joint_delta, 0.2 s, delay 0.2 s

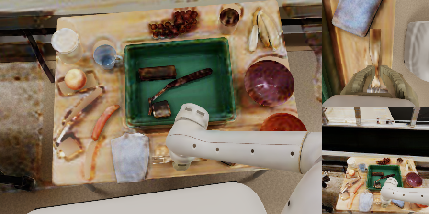R joints -33 46 72 112 -48 60 -23, 357 -102 47, 0 0 -100, -100 8 0, 17. Camera 134 -12 1250, 31 -4 -95, -13 -99 0

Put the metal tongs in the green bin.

R472443530485566527457483
